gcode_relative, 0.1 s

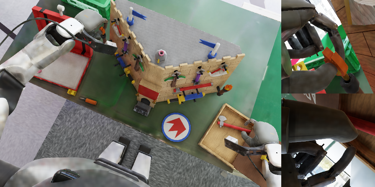R 411 -425 47, 0 -5 -100, 99 10 0, 27, tips 97 95 121, 80 151 119, 44 105 59, 26 112 67, 5 111 69. L 560 282 176, 20 9 -98, -93 32 -16, 9, tips 46 -115 133, 37 -143 127, 12 -108 69, -7 -113 76, -29 -111 74. Camera 183 -33 974, 22 9 -97, 36 -93 0

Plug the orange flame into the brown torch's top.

T1 G91 G1 X0.0 Y0.0 Z0.0 A0.0 B0.0 C0.0 S25.5
T2 G91 G1 X1.7 Y-0.2 Z3.8 A-0.3 B-0.5 C0.0 S0.0
